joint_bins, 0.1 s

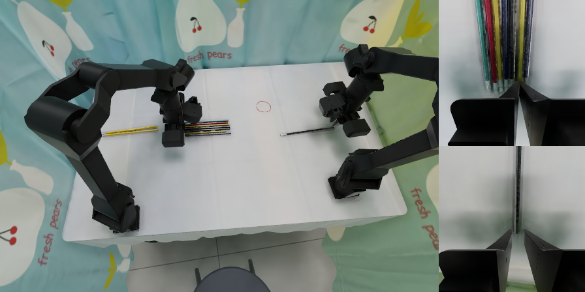R joints -11 82 45 -55 0 -101, 204 -351 43, -3 0 -100, 100 1 -3, 15. L joints -31 104 63 -51 0 63, 257 157 19, -3 2 -100, -100 7 3, 0. Camera -125 73 634, 45 -7 -89, -15 -99 0

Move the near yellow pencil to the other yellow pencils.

128 128 128 128 128 128 49 130 127 127 128 128 130 0
